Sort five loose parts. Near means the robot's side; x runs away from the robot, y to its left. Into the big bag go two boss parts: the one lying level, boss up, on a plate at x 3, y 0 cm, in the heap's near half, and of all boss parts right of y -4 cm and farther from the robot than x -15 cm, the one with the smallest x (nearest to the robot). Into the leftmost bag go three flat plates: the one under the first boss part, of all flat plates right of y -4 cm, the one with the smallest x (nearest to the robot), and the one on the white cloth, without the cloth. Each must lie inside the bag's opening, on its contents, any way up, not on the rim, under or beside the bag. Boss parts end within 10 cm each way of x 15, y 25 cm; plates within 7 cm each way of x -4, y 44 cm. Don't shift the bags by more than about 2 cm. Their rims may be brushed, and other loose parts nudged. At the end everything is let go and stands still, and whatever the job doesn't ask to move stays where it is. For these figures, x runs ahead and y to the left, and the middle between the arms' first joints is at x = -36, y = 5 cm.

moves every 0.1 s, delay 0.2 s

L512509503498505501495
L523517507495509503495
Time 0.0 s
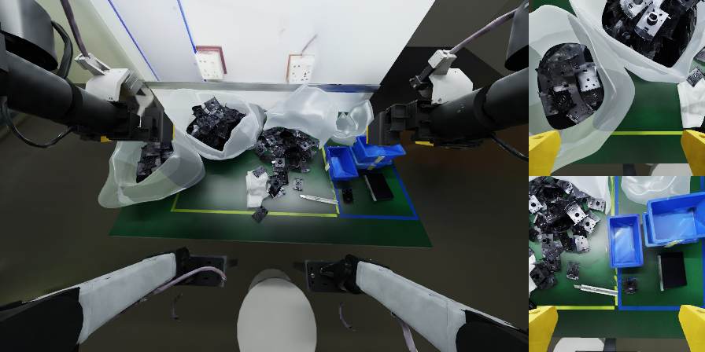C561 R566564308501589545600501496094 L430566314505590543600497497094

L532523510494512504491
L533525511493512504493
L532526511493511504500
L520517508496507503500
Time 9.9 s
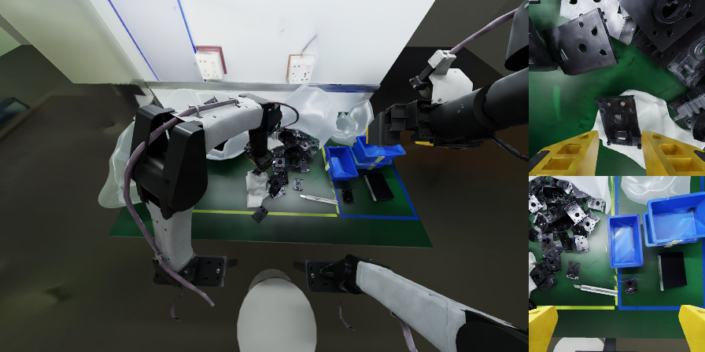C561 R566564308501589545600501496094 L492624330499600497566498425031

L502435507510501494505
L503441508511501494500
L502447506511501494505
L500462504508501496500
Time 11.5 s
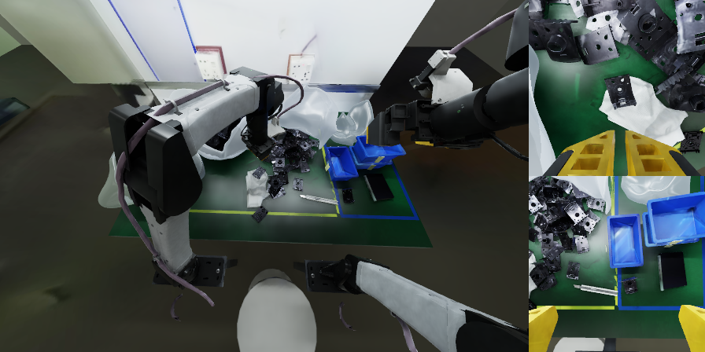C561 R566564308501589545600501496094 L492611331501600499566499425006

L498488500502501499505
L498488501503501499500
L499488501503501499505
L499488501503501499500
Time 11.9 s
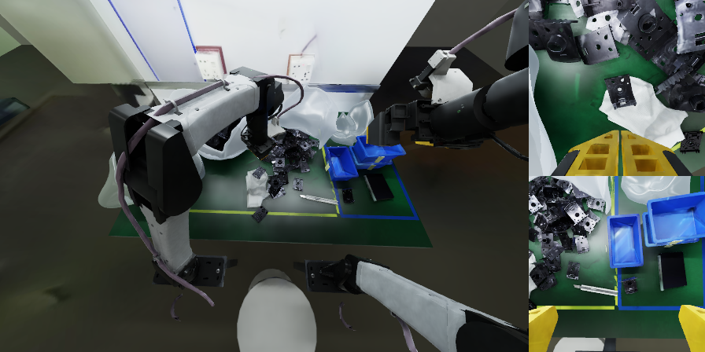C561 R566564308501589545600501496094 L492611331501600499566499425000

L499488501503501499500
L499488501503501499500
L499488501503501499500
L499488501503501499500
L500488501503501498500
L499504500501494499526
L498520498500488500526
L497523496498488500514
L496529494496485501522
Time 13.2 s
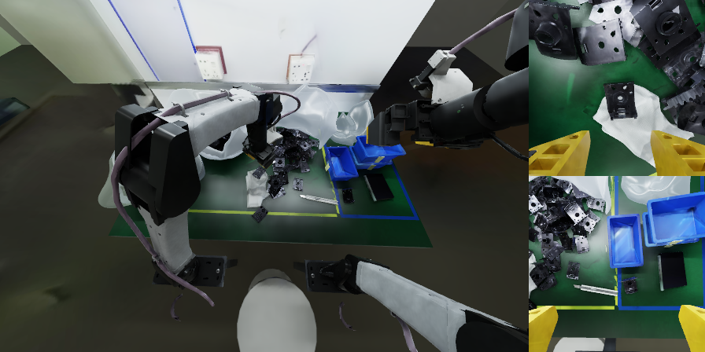C561 R566564308501589545600501496094 L491619331501600500575499433046

L498527496496497502500
L498528496496498502500
L498531496496498502500
L497531494495498502500
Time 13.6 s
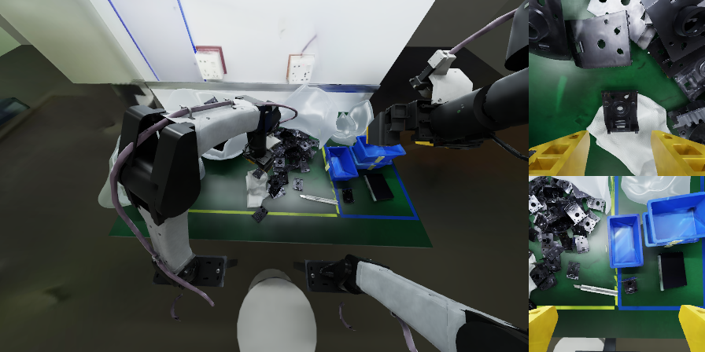C561 R566564308501589545600501496094 L491626330501600501579499438047

L497528495496498502500
L498525495496498502500
L498524495496498502500
L498523495496498502500
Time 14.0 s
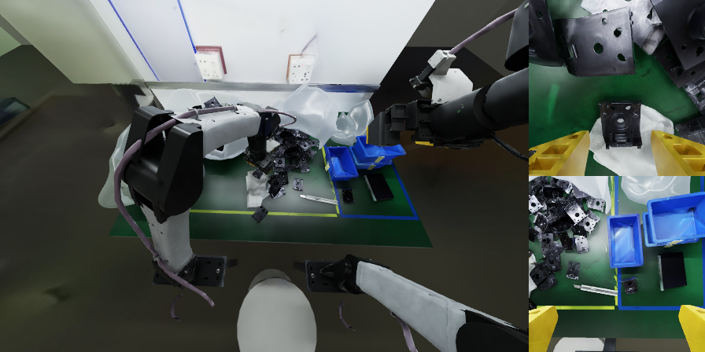C561 R566564308501589545600501496094 L491630330501600501579499438047

L497523495496498502500
L497522495496498502500
L497521495496499502500
L497520495496499502500
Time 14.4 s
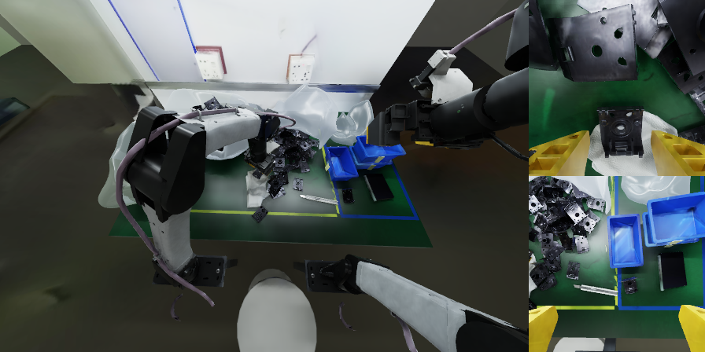C561 R566564308501589545600501496094 L491632330501600501579499439047

L497518495496499502500
L497517495496499502500
L498517495496499502500
L498517495496499502500
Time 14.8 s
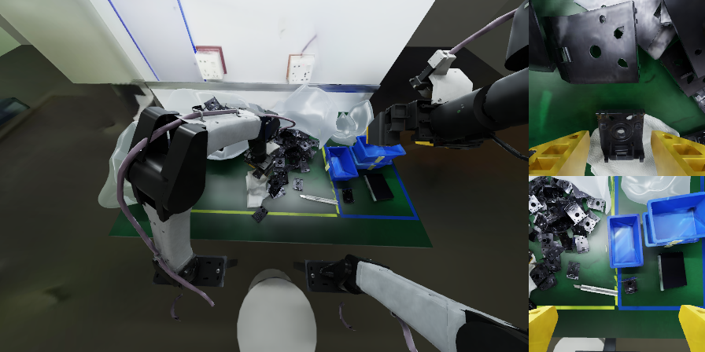C561 R566564308501589545600501496094 L491633330501600501579499439047

L497517495496499502500
L497516495496499502500
L497516495496499502500
L498516495496499502500
L498516495496499502500
L497516495496499502500
L497516496496499502500
L497516496496499502500
L498516495496499502500
L498515495496499501500
L498515496496499501500
L498515495496499502500
L498515495497499502500
L498515496497499502500
L497517496496499501500
L498518497496499501500
L498519496496499502500
L498519496496499502500
L499517496497499502500
L499516497497499501500
L498516496497499501500
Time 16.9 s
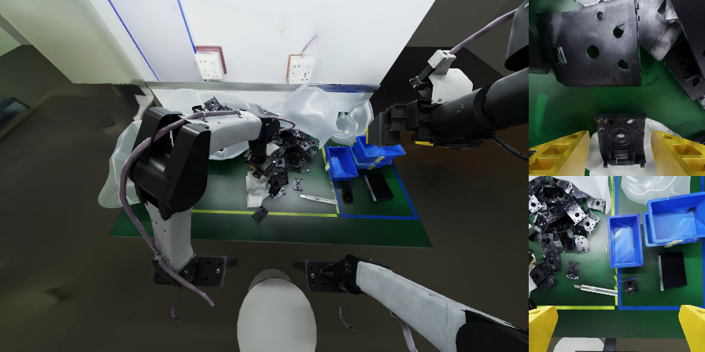C561 R566564308501589545600501496094 L491635330501600500579499439047

L498516496496499501500
L498516495496499502500
L498516495496499502500
L498515495496499502500
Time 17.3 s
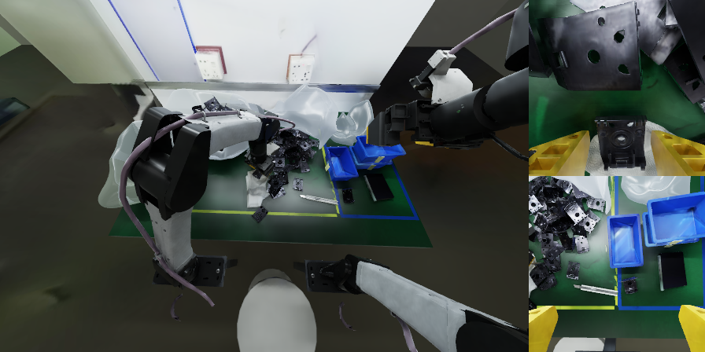C561 R566564308501589545600501496094 L491635331501600500579499439047

L497515495496499502500
L497515495496499502500
L498515495496499502500
L498515495496499501500
L497515496496499501500
L498515495496499502500
L498515495496499502500
L498515495496499502500
L497518495496499502500
L497520494496499502500
L497521494496499502500
L496521493496499502500
L496520493496499502500
L496520493496499502500
L496519493496499502500
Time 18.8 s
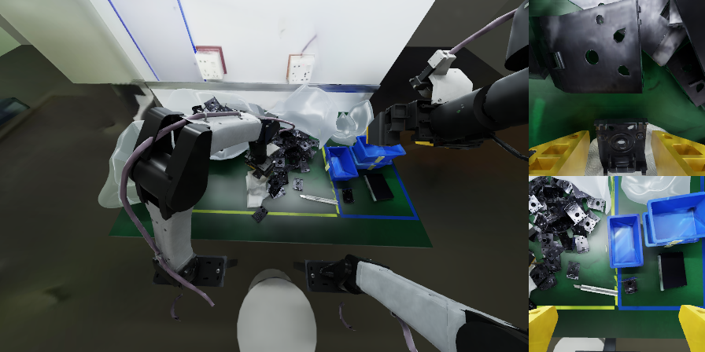C561 R566564308501589545600501496094 L491636331501600500579499439047

L496519493496499502500
L496519493496499502500
L496519493496499502500
L496519493496499502500
L496519493496499502500
L496519493496499502500
L496519493496499502500
L496519493496499502500
L496519493496499502500
L496519493496499502500
L496519493496499502500
L496519493496499502500
L500500500500500500500
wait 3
L500504500499499500500
L499507499
L499510499498499501500
L499513498497498501500
L499516497496498501500
L499517497496498502500
L499517497496498502495
L499517497496498502495
L498517498496498502490
L498517498496498502490
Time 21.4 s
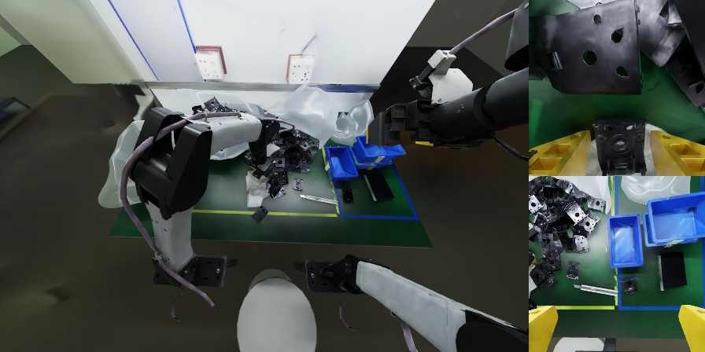C561 R566564308501589545600501496094 L492636331502600500579499439045

L498517497496498502490
L498518497496498502490
L498518497496498502495
L498518497496498502495
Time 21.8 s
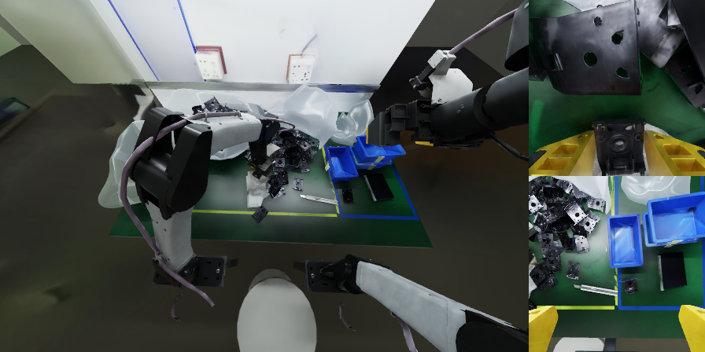C561 R566564308501589545600501496094 L492636331502600500579499439036

L498518497496498502495
L498518497496498502505
L498517497496498502500
L498517497496498502500
L498517497496498502500
L498517497496498502500
L498517497496498502500
L498517497496498502500
L498517497496498502500
L498517497496498502500
L498517497496498502500
L498517497496498502500
L498517497496498502500
L500493501498498501500
L503469505500498500500
L504452507
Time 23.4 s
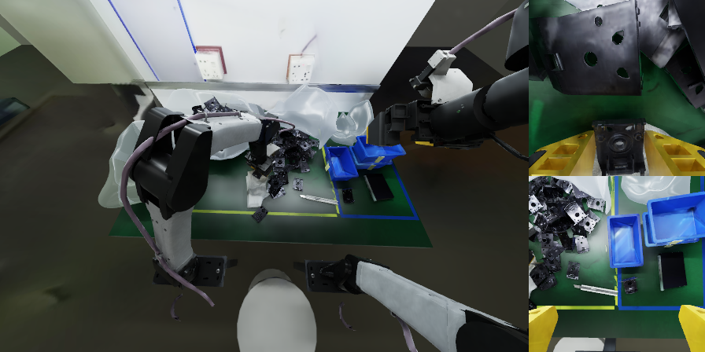C561 R566564308501589545600501496094 L492636331501600500579499439036

L506442511505499497500
L505438509506499496500
L504434507507499495500
L504437508508499495500
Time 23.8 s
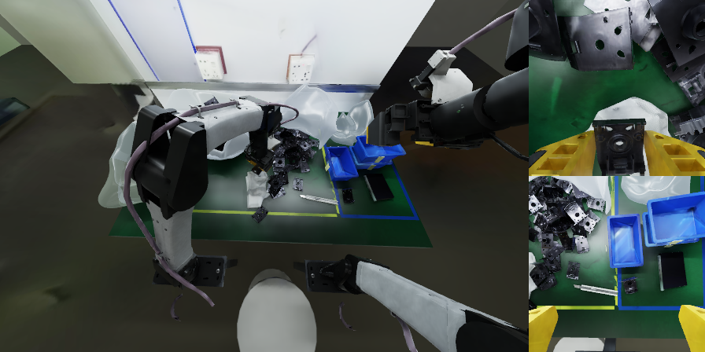C561 R566564308501589545600501496094 L491626330499600496580498440036

L503444508509499495500
L503457506507499496500
L501467504506499496500
L501479504505499497500
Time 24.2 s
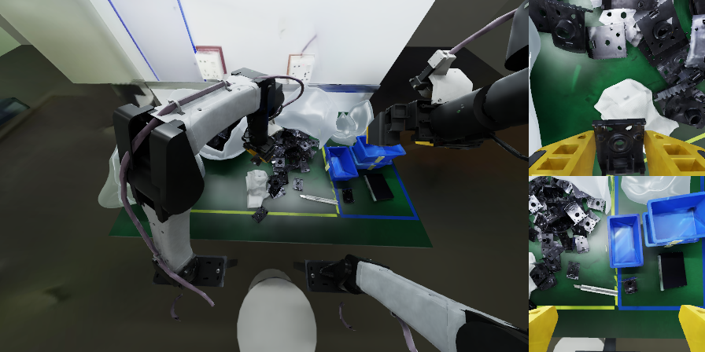C561 R566564308501589545600501496094 L492611331500600498580499440036

L500486502503499498500
L500490502503499498500
L500492502502499498500
L499495500
L499498500501499499500
L498498500
L498498499
L498498499
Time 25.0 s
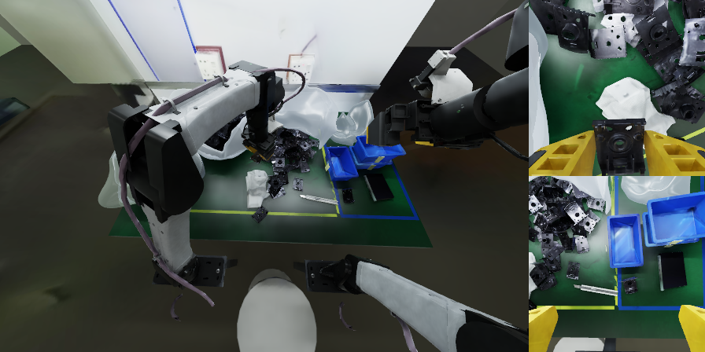C561 R566564308501589545600501496094 L492608331501600499580499440036

L498497499
L498496499
L498496499
L498496499
L498496499
L499496499
L499495500
